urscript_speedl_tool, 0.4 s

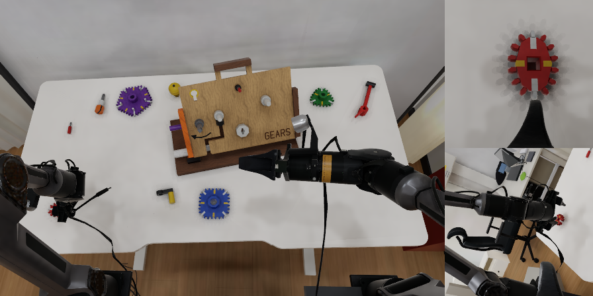R 18 553 220, -97 20 15, 24 89 39, 39. L -487 810 228, -52 85 11, 8 -8 99, 63. Camera 873, -5 91 41, 100 6 0

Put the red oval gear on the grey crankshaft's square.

speedl(in_tool([0.000, 0.000, 0.000, 0.00, 0.00, 0.00]), a=5) # right
rq_move(152) # right
speedl(in_tool([0.017, -0.029, 0.003, 0.08, 0.06, 0.06]), a=5) # left
rq_move(93) # left
